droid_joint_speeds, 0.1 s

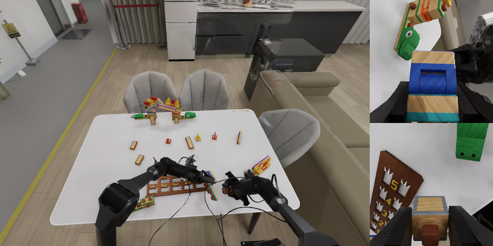R joints 7 70 -36 25 42 50, 238 -197 119, 31 33 -89, -78 -46 -43, 31. L joints -32 113 -72 -83 57 46, 269 -104 159, -15 -90 -41, -35 -34 87, 31. Camera -68 23 907, 69 -3 -72, -5 -100 0

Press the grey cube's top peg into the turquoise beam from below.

[0.25, -0.08, 0.04, -0.11, -0.04, 0.27, 1.00, 0.00, 0.00, 0.00, 0.00, 0.00, 0.00, 1.00]
